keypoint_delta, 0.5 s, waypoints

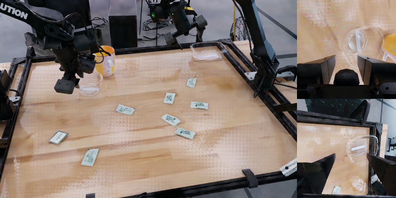R 179 537 1078, 43 87 23, 88 -46 11, 80. L -236 529 779, 8 93 37, 20 -38 90, 37. Camera 616, 0 61 79, 100 0 0

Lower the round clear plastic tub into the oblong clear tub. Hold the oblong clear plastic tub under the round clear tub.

R503501490535480509459518506 L503521509502499504500502496
